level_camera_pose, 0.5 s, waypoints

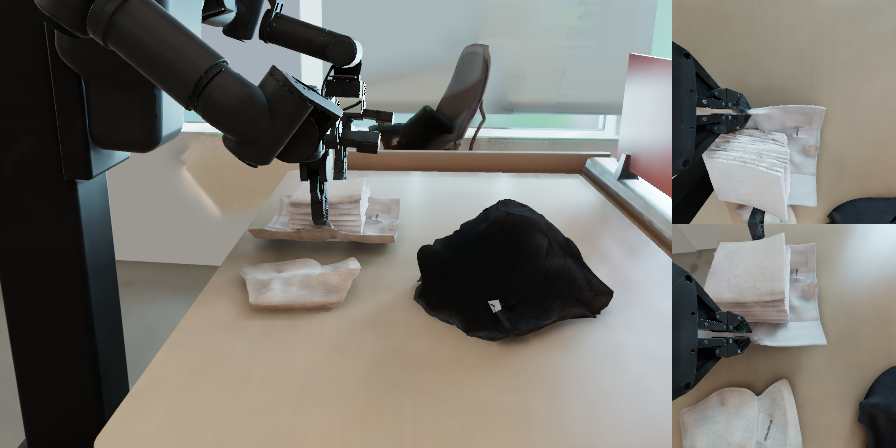R -33 399 1326, 5 95 32, -15 32 -94, 9. L 7 397 1599, -6 94 -32, -14 -33 -93, 9. Camera 478, 0 29 96, 100 0 0
R492600582505595532485532406009 L502599650494594468486467407009

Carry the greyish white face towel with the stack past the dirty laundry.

R489581567505594533486534407000 L498581635495594466486466407000
